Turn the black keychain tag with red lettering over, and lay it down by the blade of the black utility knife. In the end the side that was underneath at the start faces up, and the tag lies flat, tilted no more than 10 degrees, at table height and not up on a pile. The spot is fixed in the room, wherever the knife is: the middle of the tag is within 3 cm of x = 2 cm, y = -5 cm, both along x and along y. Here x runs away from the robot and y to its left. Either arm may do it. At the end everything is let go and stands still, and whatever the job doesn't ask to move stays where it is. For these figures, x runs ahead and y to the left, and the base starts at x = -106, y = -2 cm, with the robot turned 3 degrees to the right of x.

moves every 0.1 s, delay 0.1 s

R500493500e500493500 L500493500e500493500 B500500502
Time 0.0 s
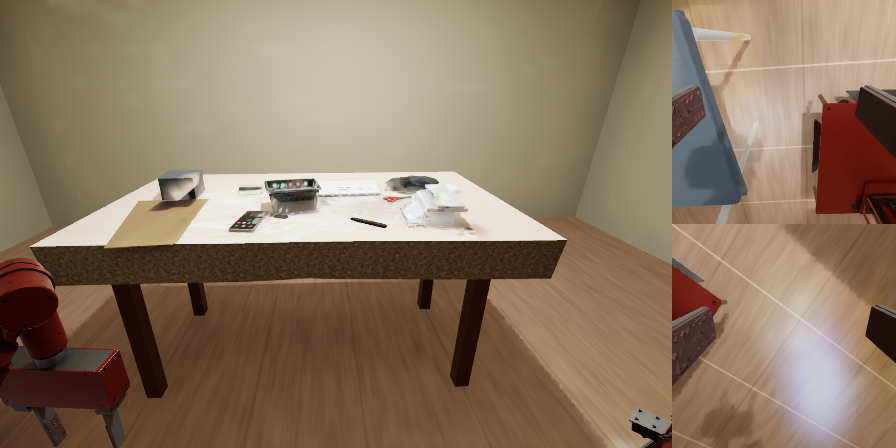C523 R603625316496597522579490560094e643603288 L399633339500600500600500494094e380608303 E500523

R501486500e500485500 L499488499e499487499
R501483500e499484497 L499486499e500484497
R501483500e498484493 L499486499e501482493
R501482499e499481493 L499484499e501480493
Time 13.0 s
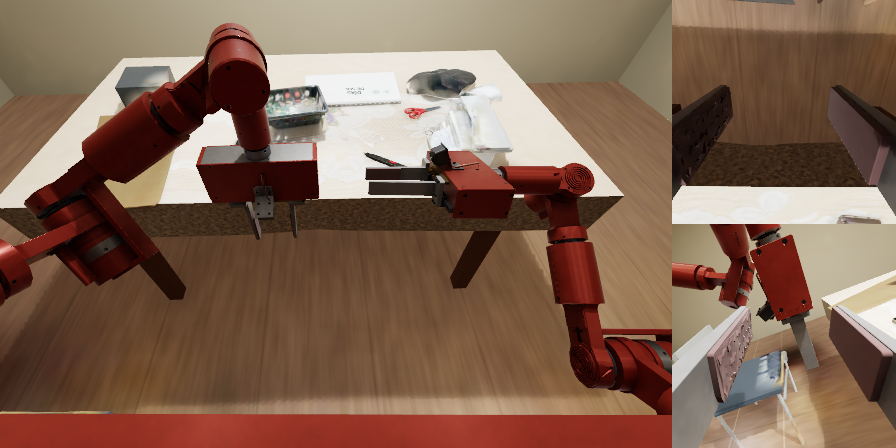C550 R512583341400500501501534594048e593619284 L473614340500600499400500496059e420570316 E500550

B518502500
B518502500
B518503500
B518503500
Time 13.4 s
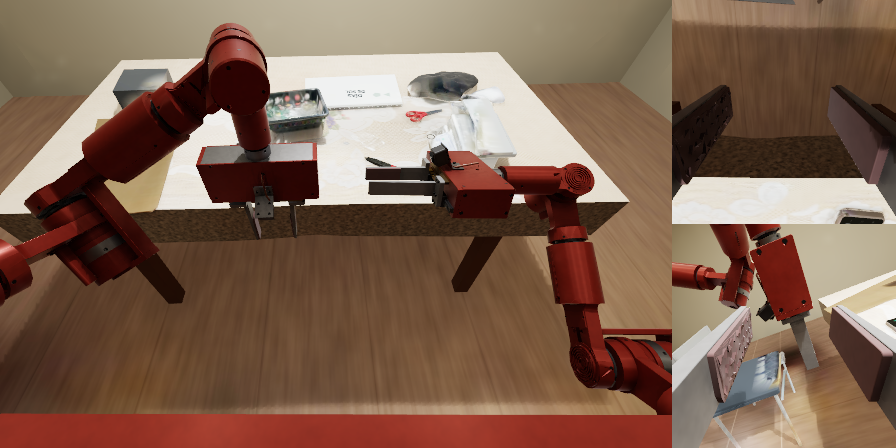C550 R512583341400500501501534594048e593619284 L473614340500600499400500496059e420570316 E500550

B518503500
B518503500
B518503500
B518503500
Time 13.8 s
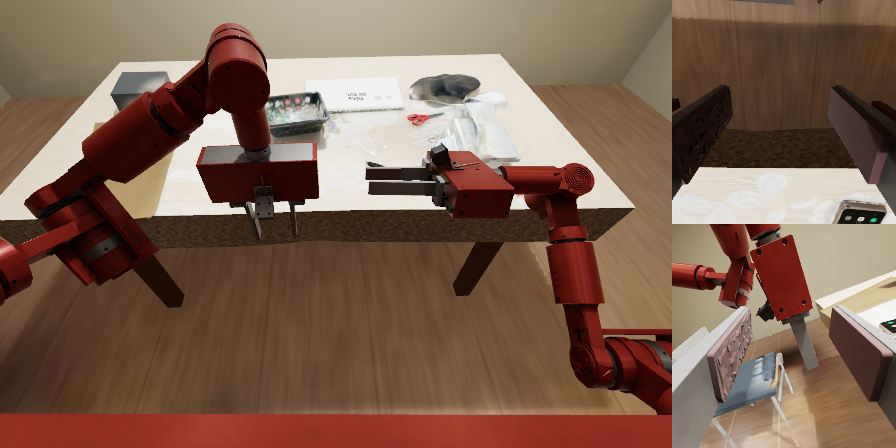C550 R512583341400500501501534594048e593619284 L473614340500600499400500496059e420570316 E500550

B518503500
B518503500
B518503500
B518503500
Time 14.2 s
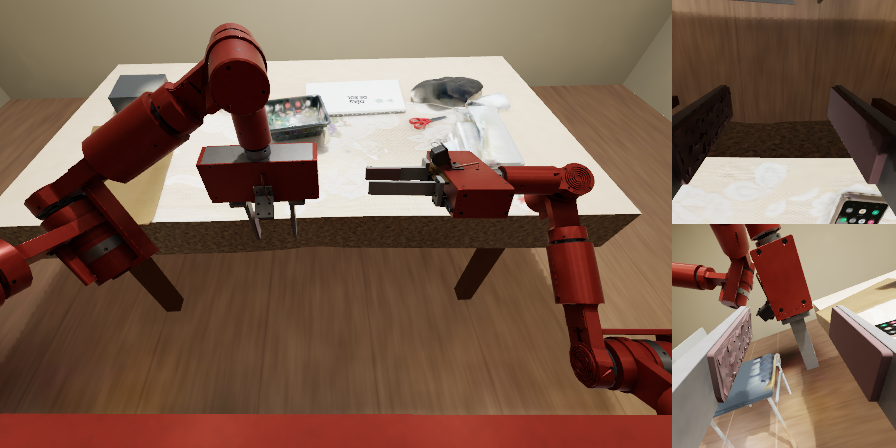C550 R512583341400500501501534594048e593619284 L473614340500600499400500496059e420570316 E500550

B518503500
B518502500
B518502500
B518502500
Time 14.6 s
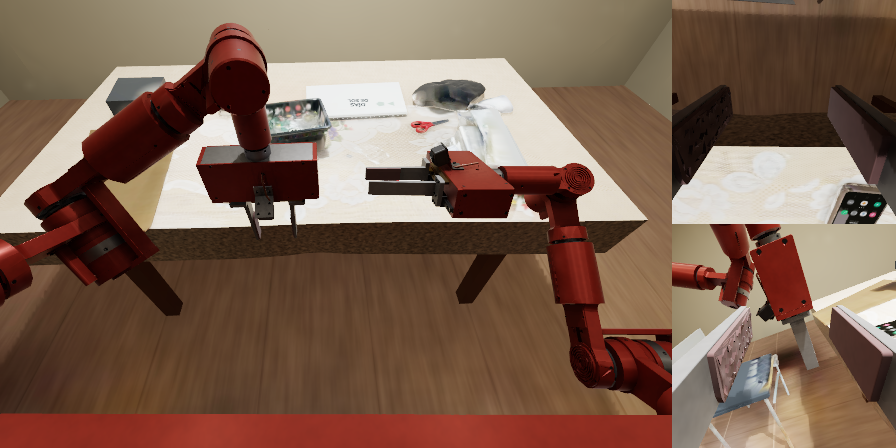C550 R512583341400500501501534594048e593619284 L473614340500600499400500496059e420570316 E500550

B518503500
B518503500
B518503500
B518503500
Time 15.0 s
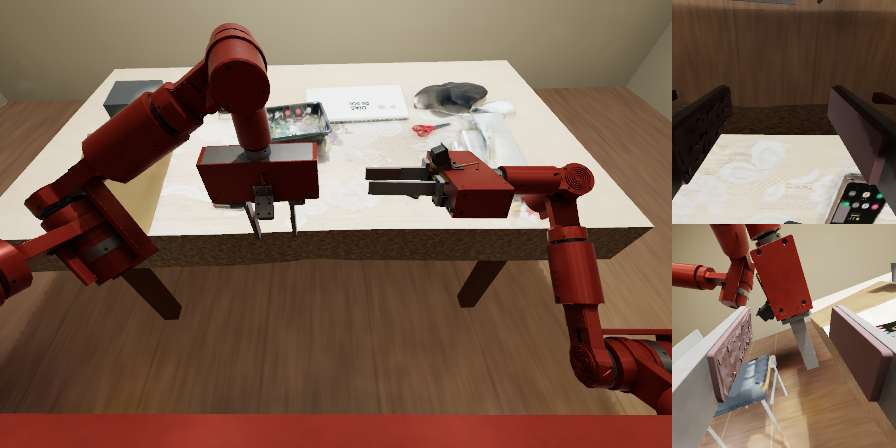C550 R512583341400500501501534594048e593619284 L473614340500600499400500496059e420570316 E500550

B518503500
B518503500
B518503500
B518503500
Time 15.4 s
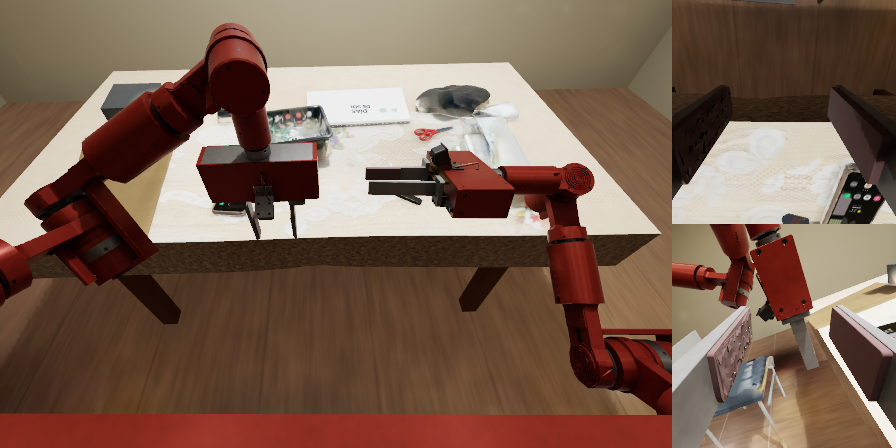C550 R512583341400500501501534594048e593619284 L473614340500600499400500496059e420570316 E500550

B518503500
B518503500
B518503500
B518503500
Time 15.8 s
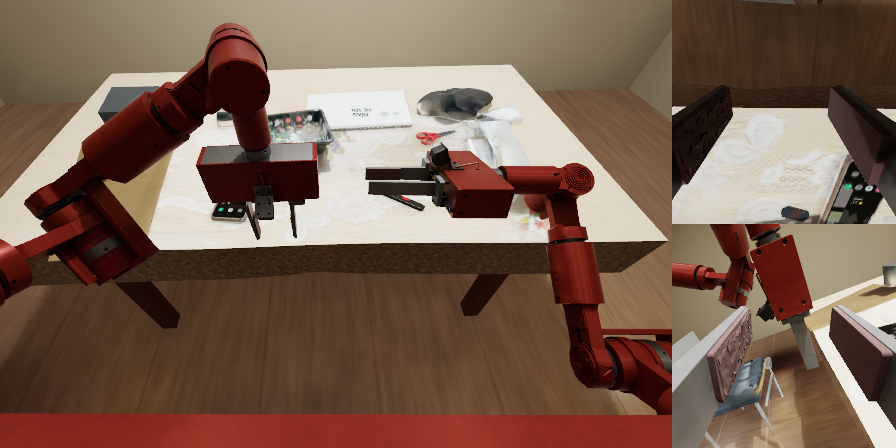C550 R512583341400500501501534594048e593619284 L473614340500600499400500496059e420570316 E500550

B518502500
B518502500
B518502500
B518503500
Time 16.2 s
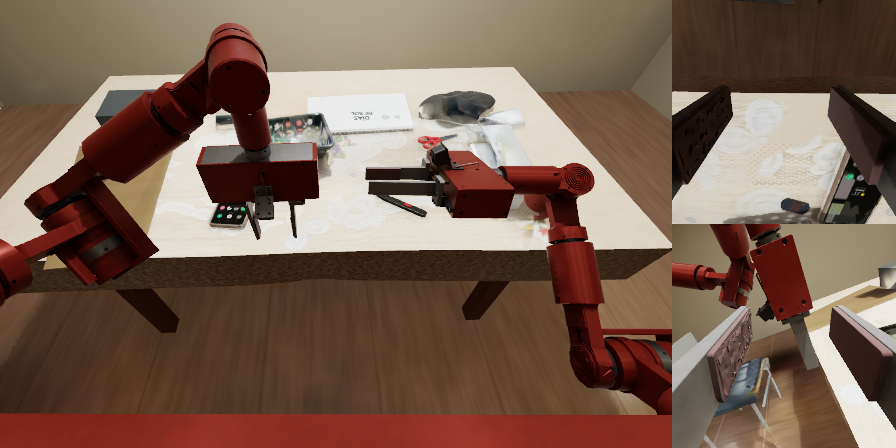C550 R512583341400500501501534594048e593619284 L473614340500600499400500496059e420570316 E500550

B518503500
B518503500
B518503500
B518503500
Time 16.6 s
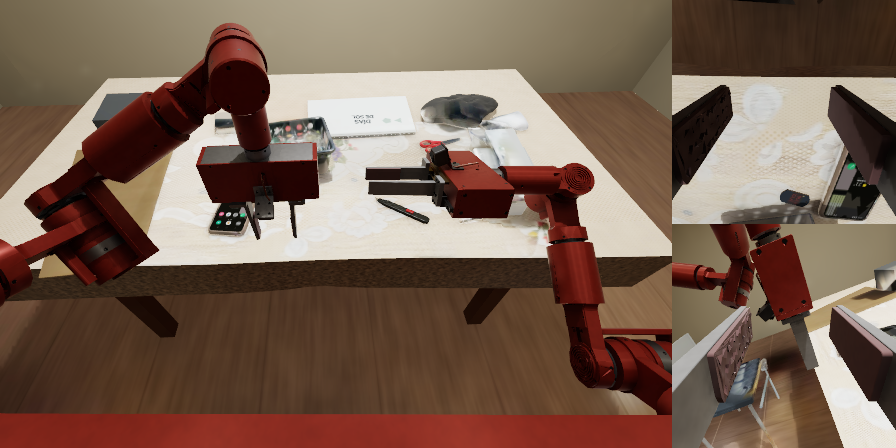C550 R512583341400500501501534594048e593619284 L473614340500600499400500496059e420570316 E500550

B517503500
B517503500
B517503500
B518503500
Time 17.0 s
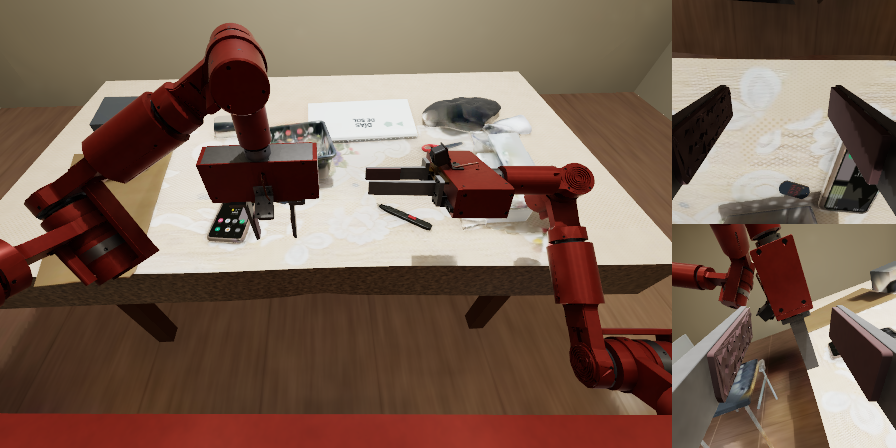C550 R512583341400500501501534594048e593619284 L473614340500600499400500496059e420570316 E500550

B518503500
B518503500
B518503500
B518502500
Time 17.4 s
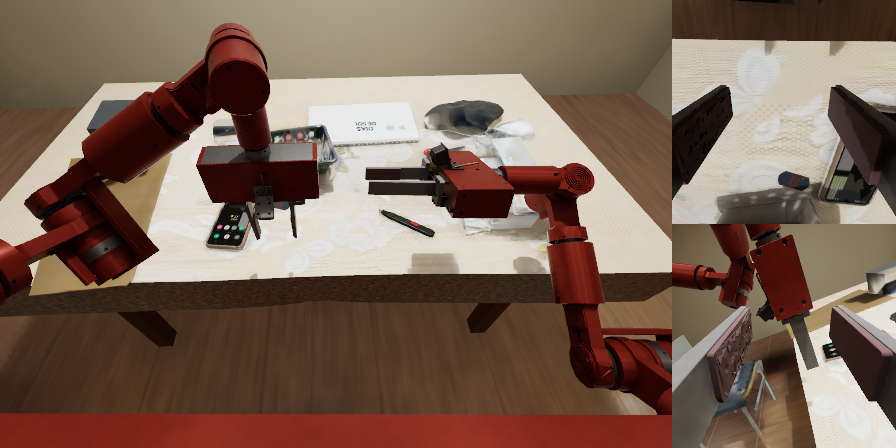C550 R512583341400500501501534594048e593619284 L473614340500600499400500496059e420570316 E500550

B518502500
B518502500
B518503500
B518503500
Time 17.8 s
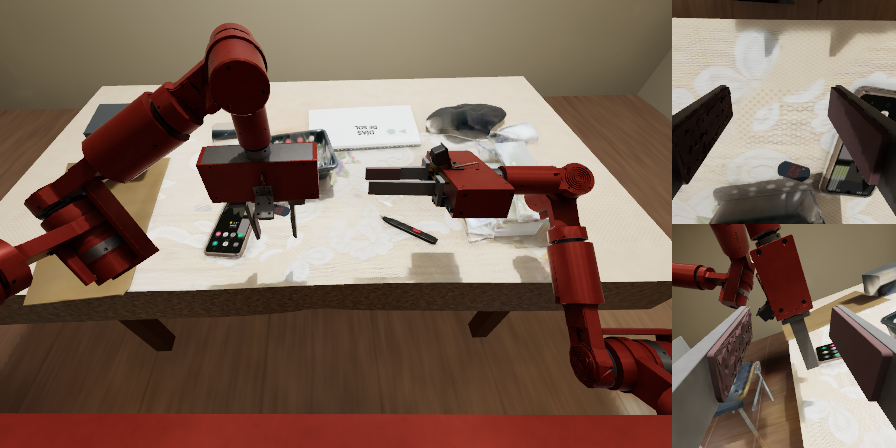C550 R512583341400500501501534594048e593619284 L473614340500600499400500496059e420570316 E500550

B518503500
B518503500
B518503500
B518503500
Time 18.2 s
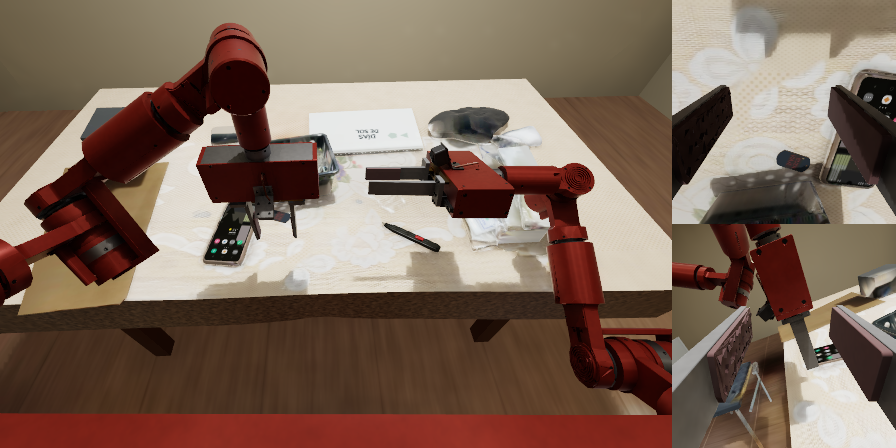C550 R512583341400500501501534594048e593619284 L473614340500600499400500496059e420570316 E500550

B518503500
B518503500
B518503500
B518503500
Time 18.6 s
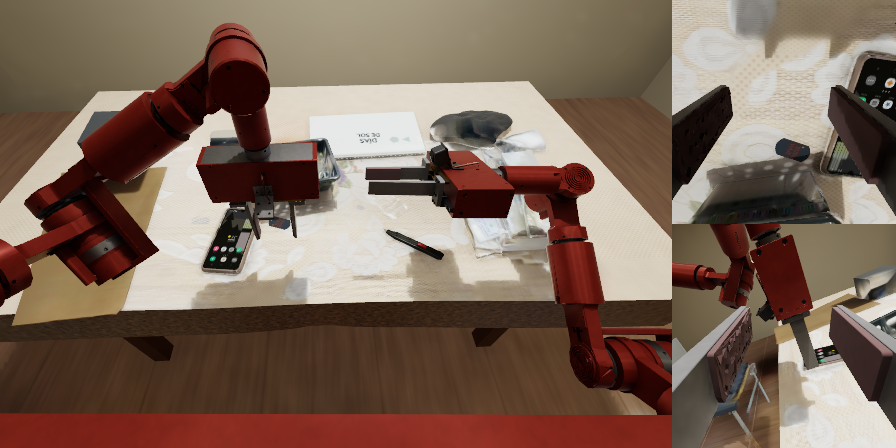C550 R512583341400500501501534594048e593619284 L473614340500600499400500496059e420570316 E500550

B518503500
B518503500
B518502500
B518502500
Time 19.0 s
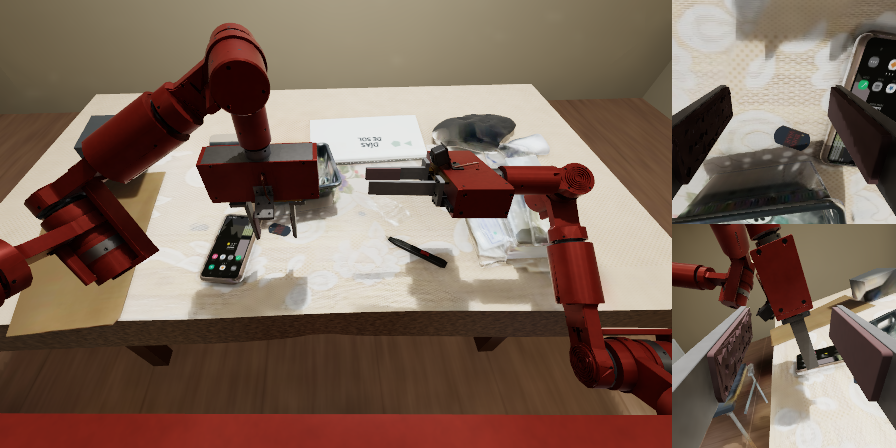C550 R512583341400500501501534594048e593619284 L473614340500600499400500496059e420570316 E500550

B518502500
B518503501
B518503500
B518503500
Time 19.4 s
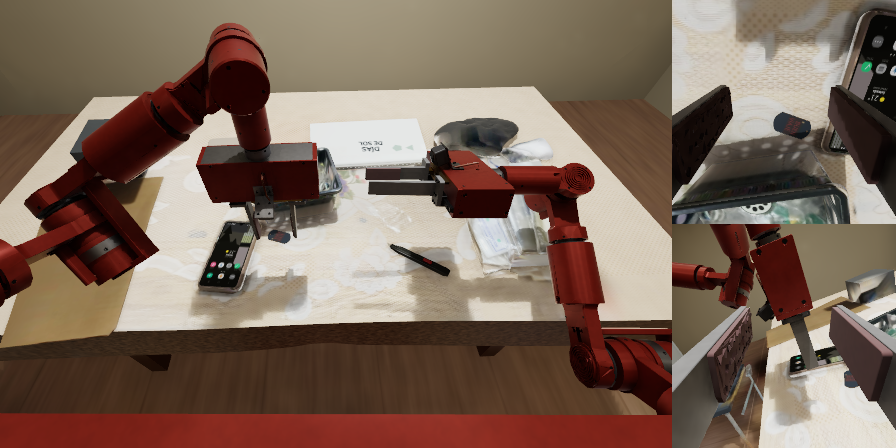C550 R512583341400500501501534594048e593619284 L473614340500600499400500496059e420570316 E500550

B518503500
B518503500
B518503500
B518503500
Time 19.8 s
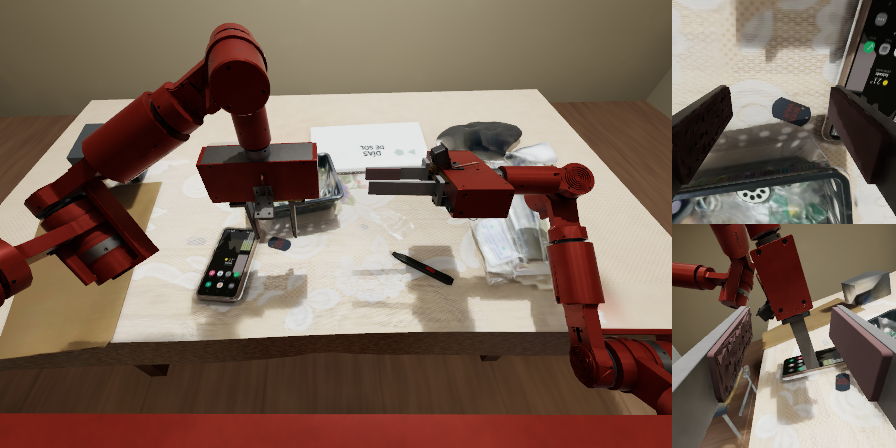C550 R512583341400500501501534594048e593619284 L473614340500600499400500496059e420570316 E500550

B513502500
B508502500
hold
hold
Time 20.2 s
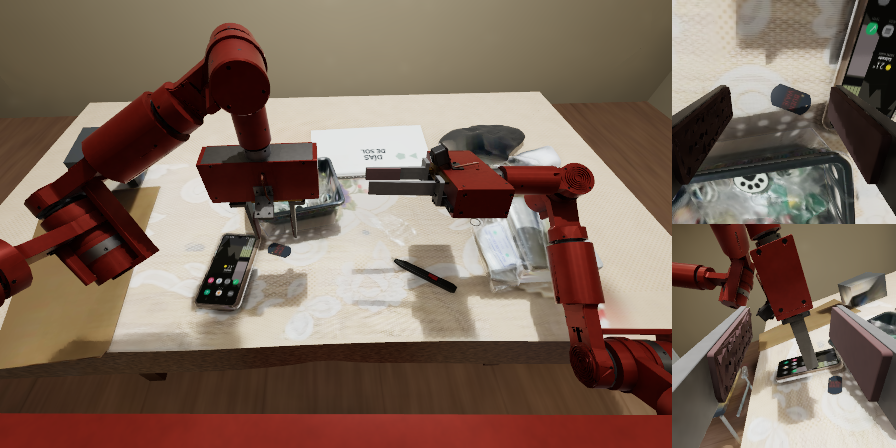C550 R512583341400500501501534594048e593619284 L473614340500600499400500496059e420570316 E500550

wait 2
L497506505
L495512510
L494522512500499500500
L493529512500498500500e498521495
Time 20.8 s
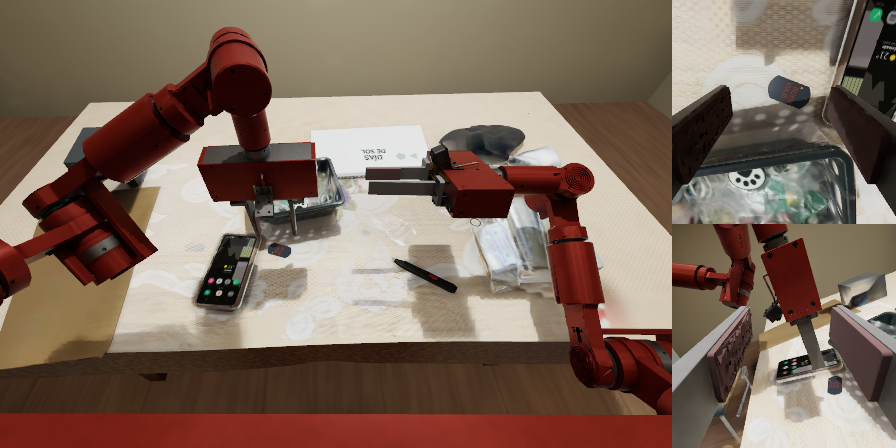C550 R512583341400500501501534594048e593619284 L472617343500600500400500495059e419571316 E500550

L495528508e500522494
L497526504
L499520501
L499514501
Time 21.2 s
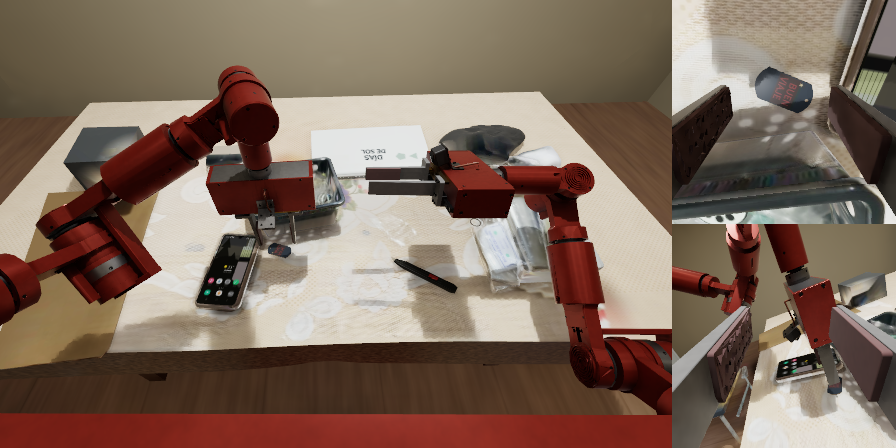C550 R512583341400500501501534594048e593619284 L470629347500600500400500494059e418578314 E500550

L500508500
L500505500
L500502500
Le503504498
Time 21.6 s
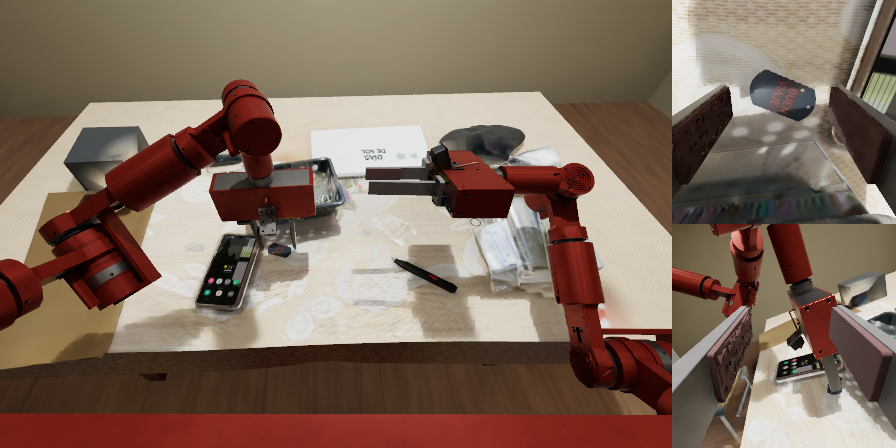C550 R512583341400500501501534594048e593619284 L470632347500600500400500493059e418580313 E500550

Le503504498
hold
hold
hold
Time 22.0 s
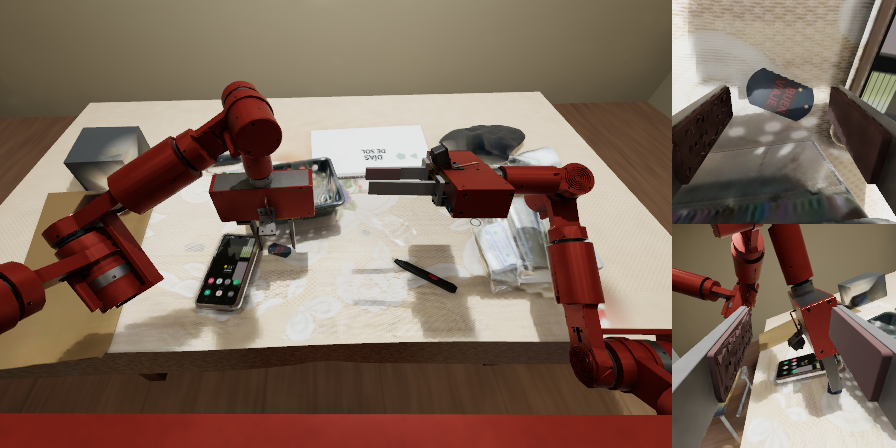C550 R512583341400500501501534594048e593619284 L470633347500600500400500493059e418581313 E500550

L500501501
L500502501
L499502501
L500502501
L500502501
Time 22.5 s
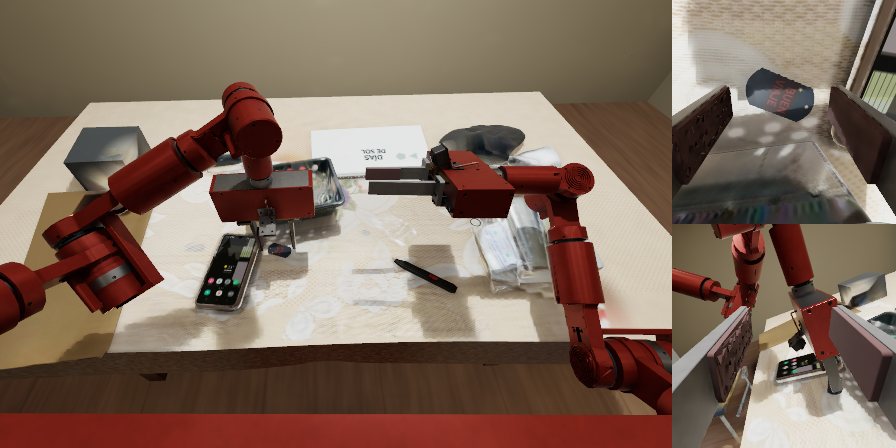C550 R512583341400500501501534594048e593619284 L470633347500600500400500493059e418582313 E500550

hold
L500502501
hold
L500501500
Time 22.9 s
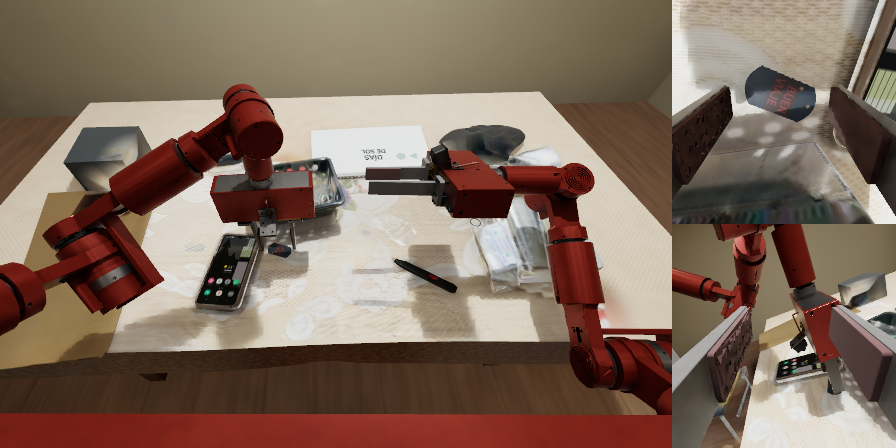C550 R512583341400500501501534594048e593619284 L470634348500600500400500493059e418582313 E500550

L500502500
L500502500
L500502500
L500502500
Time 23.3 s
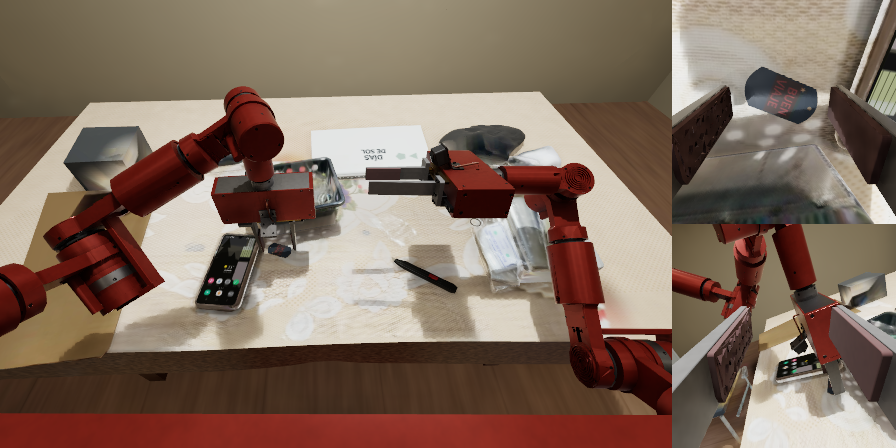C550 R512583341400500501501534594048e593619284 L470635348500600500400500493059e418582313 E500550

L500502500
L500502500
L500502500
L499502500
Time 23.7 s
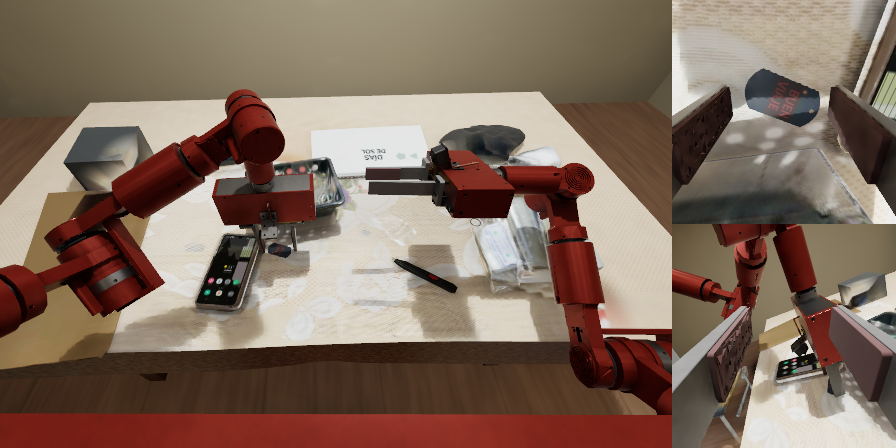C550 R512583341400500501501534594048e593619284 L470636347500600500400500493059e418583313 E500550

L500502500
L500502500
L500502500
L500502500
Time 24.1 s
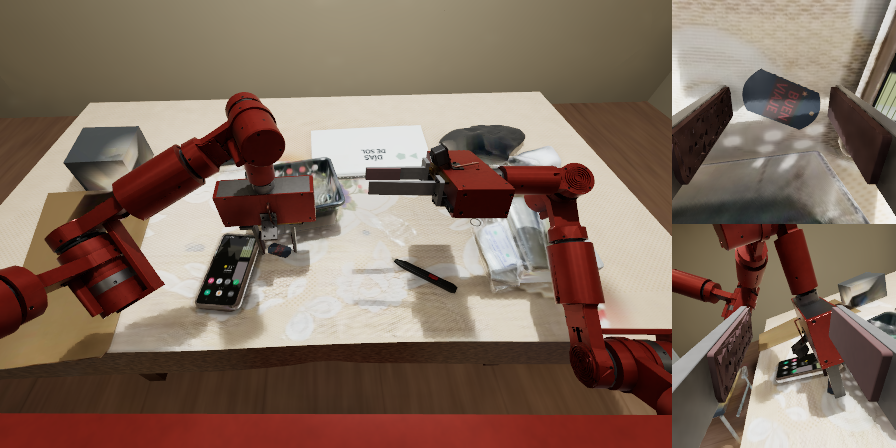C550 R512583341400500501501534594048e593619284 L470637347500600500400500493059e418583312 E500550

L500502500
L500502500
L500502500
L500502500
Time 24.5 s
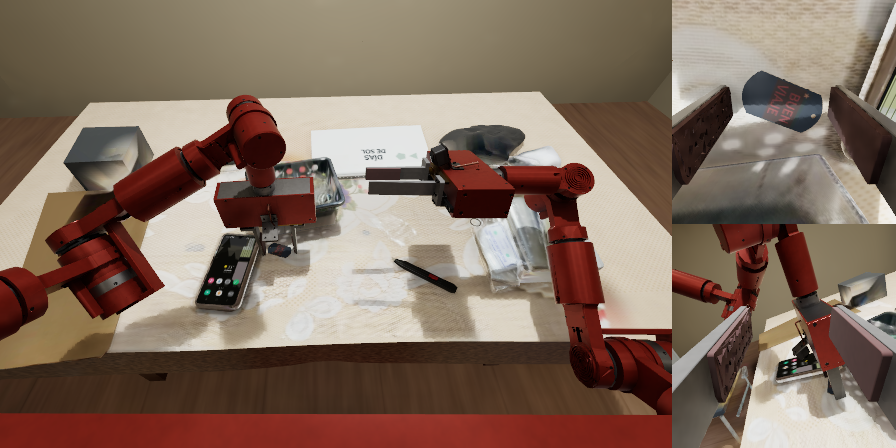C550 R512583341400500501501534594047e593619284 L470638347500600500400500493059e418584312 E500550

L500503500
L500500500
L500500500
L500500500
L500499500
L500499499
hold
L500500500500500500495
L500501500500500500495
L500501500500500500487
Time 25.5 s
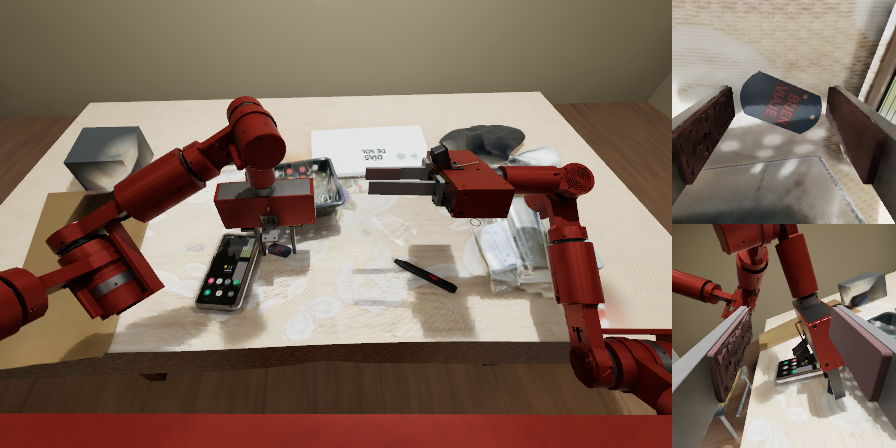C550 R512583341400500501501534594047e593619284 L470638347500600500400500493056e418584312 E500550

L500500500500500500488
L501500500500500500495
L500500500500500500495
L500500500500500500495
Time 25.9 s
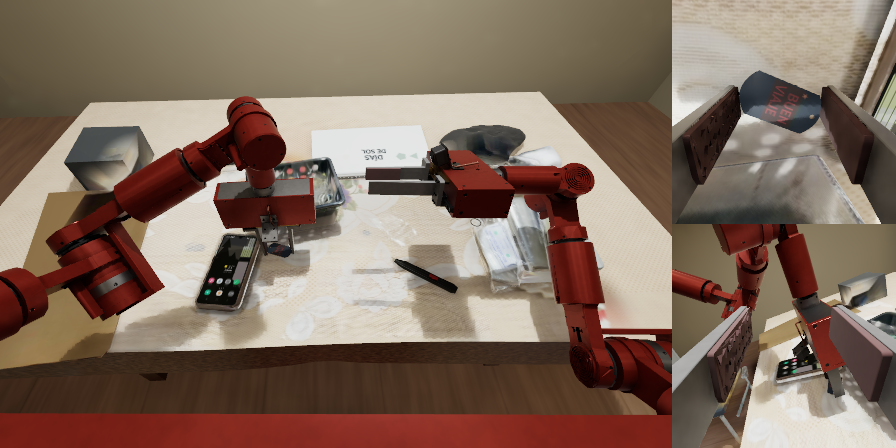C550 R512583341400500501501534594047e593619284 L470638348500600500400500493048e418584312 E500550

L500500500500500500505
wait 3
L501491498500499498500
L502482497500499497500
L504477497500496491500
L506475497500494486500
L508474496499493483500
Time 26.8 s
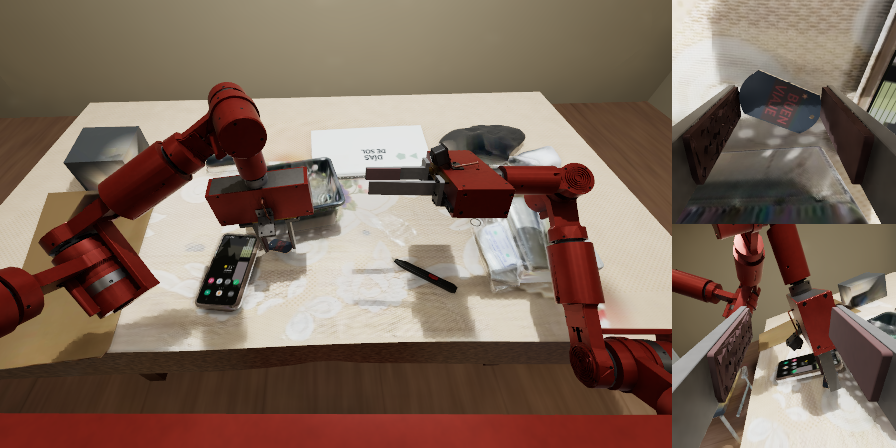C550 R512583341400500501501534594047e593619284 L472631346510599500401510490048e415585312 E500550

L510473496498492482500
L511472497498492482500
L513471497497493481500e483507497
L515473497496493481500e485507497
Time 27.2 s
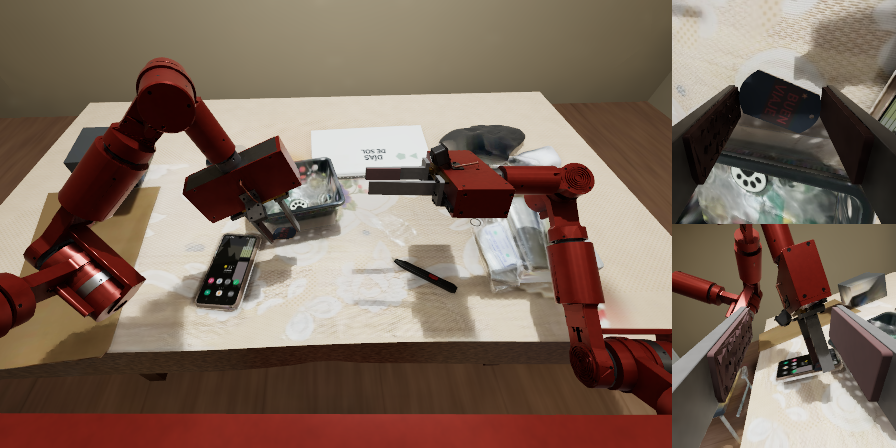C550 R512583341400500501501534594047e593619284 L476618344537593500409536478048e409589311 E500550

L516473497496493482500
L518474497496493482500
L519474497496494481500
L520475497495494481500
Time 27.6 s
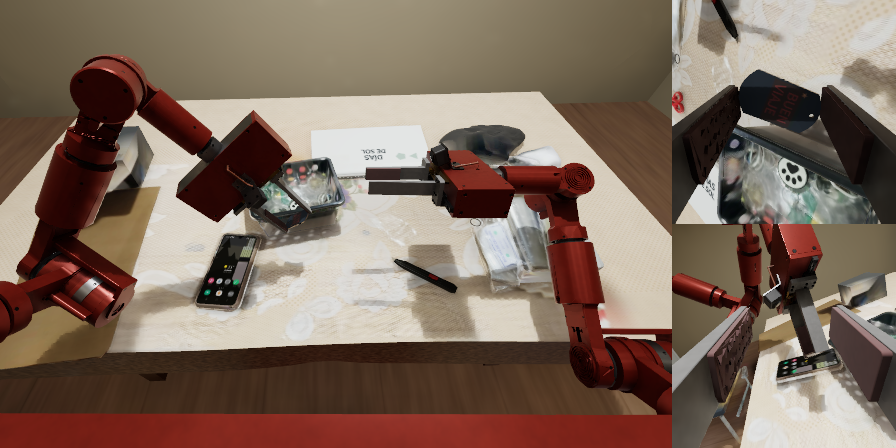C550 R512583341400500501501534594047e593619284 L483607343561579499426558466048e405593309 E500550

L520476497494494482500
L520477497494495482500
L520478498494495481500e500516489
L520480498493496481500e500517488
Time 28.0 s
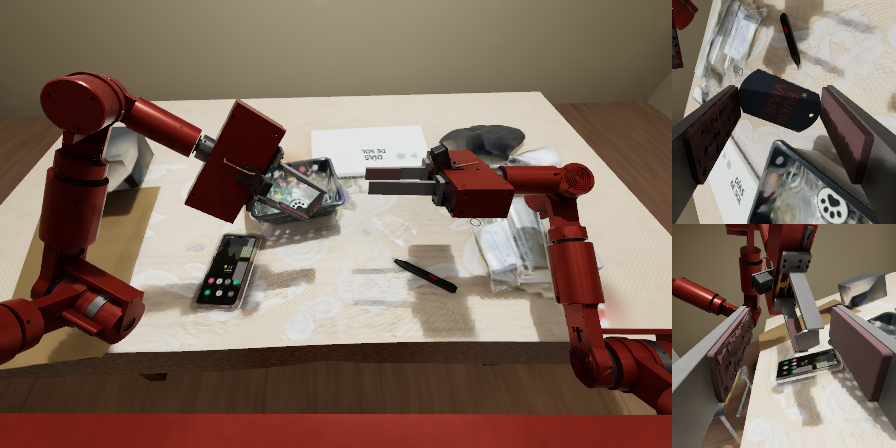C550 R512583341400500501501534594047e593619284 L493596342581558499448573455048e407601304 E500550

L520481498493497481500
L520483499492497482500
L520484499492497482500
L518486498492497481500e504519482
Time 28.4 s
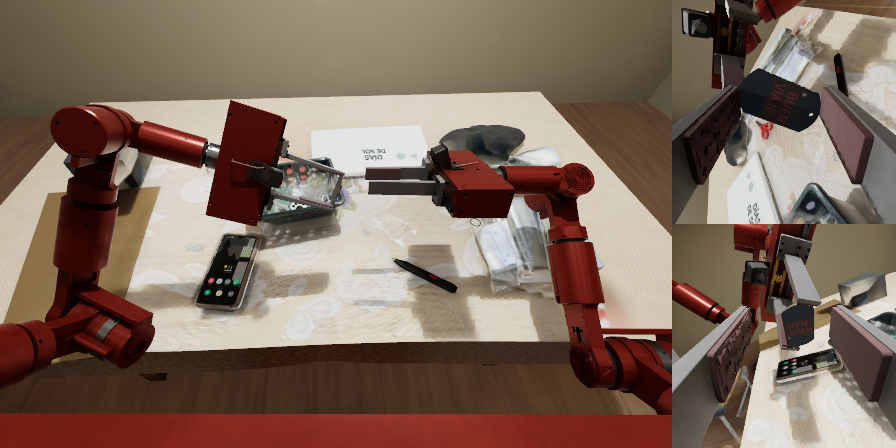C550 R512583341400500501501534594047e593619284 L501588341594533499472578444048e410609298 E500550

L518488498492498481500e501518482
L514491500494499484500
L511494500494500487500
L508496500496500491500e497506494
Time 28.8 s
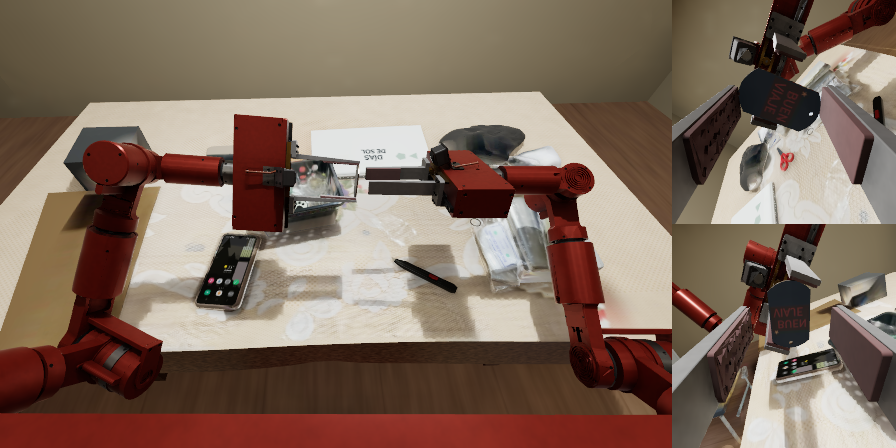C550 R512583341400500501501534594047e593619284 L508583341600507499493576435048e412616291 E500550

L507497500498500495500e491503498
L503499500
hold
hold
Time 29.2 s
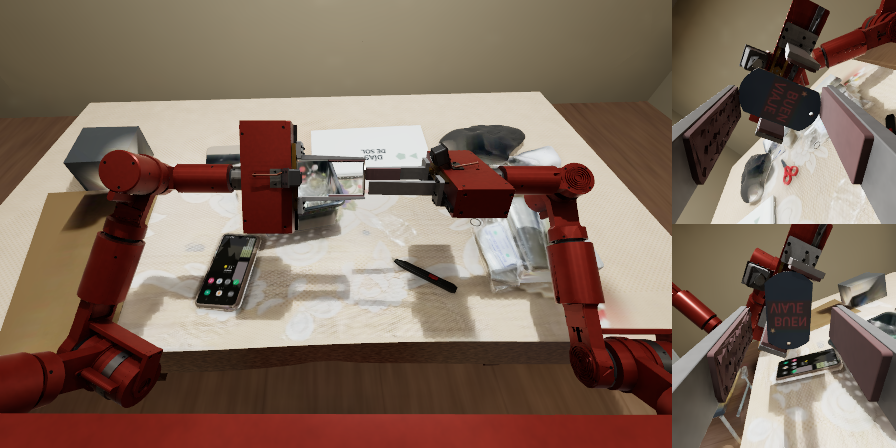C550 R512583341400500501501534594047e593619284 L510582341600500498499574433048e412617289 E500550

hold
R496498500
R492497500
R492498499500500500493
R493499499500500500493
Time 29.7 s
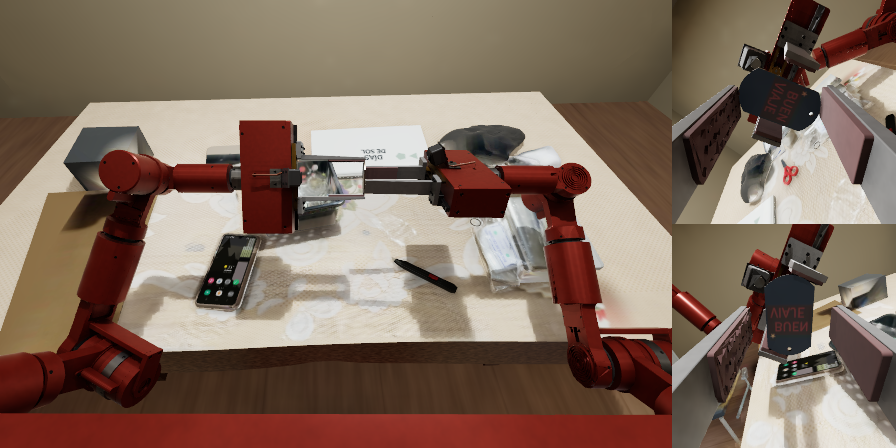C550 R510582341400499501501534594045e592619284 L510582341600500498499574433048e412617289 E500550

R496499500500500500490
R499499500500500500492
hold
hold
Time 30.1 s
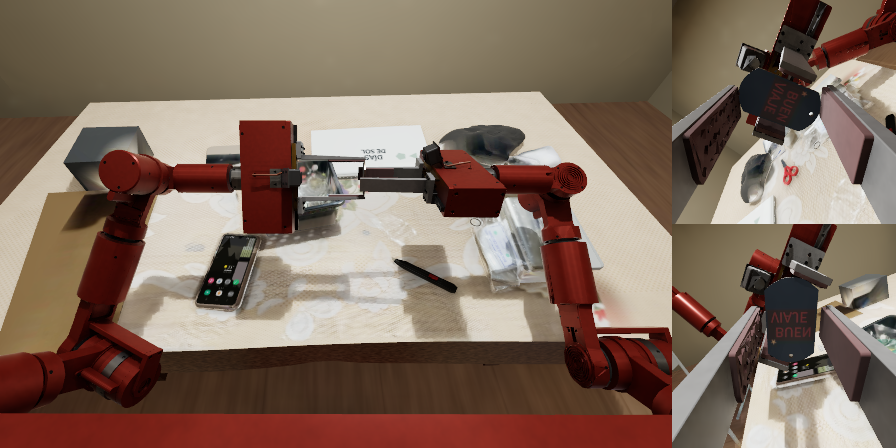C550 R509582341400499501501534594035e591619284 L510582341600500498499574433048e412617289 E500550

hold
hold
R500500500500500500488
R500500500500500500488
R500500500500500500495
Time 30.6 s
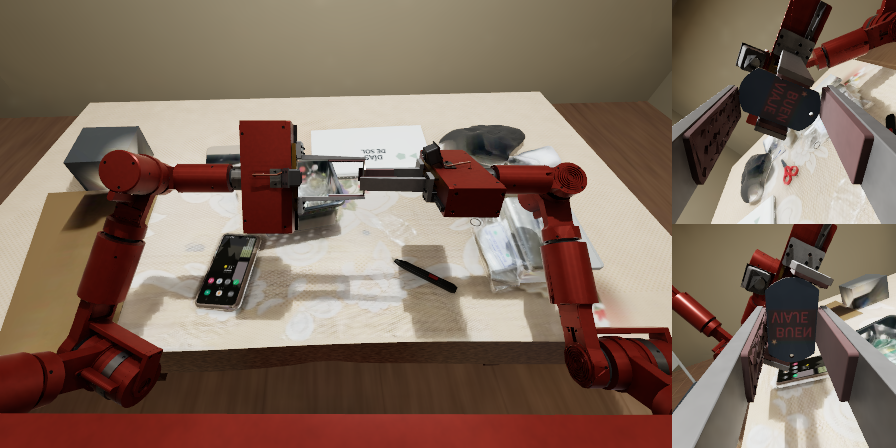C550 R509582341400499501501534594028e591619284 L510582341600500499499574433048e412617289 E500550

R500500500500500500495
R500500500500500500495
R500500500500500500505
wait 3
L501500500500500500518
L500500500500500500518
L500500500500500500507
